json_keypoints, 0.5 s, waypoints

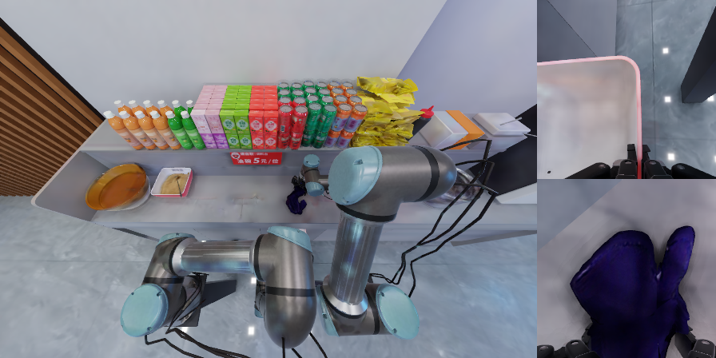R 544 -202 7, 0 0 -100, -64 -77 0, 78. L 173 -145 -171, 21 -25 -94, -98 0 -22, 6. Camera 82 4 877, 54 0 -84, 0 -100 0
{"right": {"points": [544.6, -202.0, 127.4, 575.8, -164.2, 7.5, 513.1, -239.2, 7.3]}, "left": {"points": [147.6, -114.6, -58.0, 160.8, -145.2, -174.0, 185.7, -145.1, -168.4]}}

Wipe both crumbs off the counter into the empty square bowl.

{"right": {"points": [477.4, -199.7, 127.6, 508.7, -161.7, 7.7, 445.8, -237.1, 7.6]}, "left": {"points": [147.6, -114.4, -57.9, 163.4, -145.0, -173.3, 183.1, -144.9, -168.9]}}
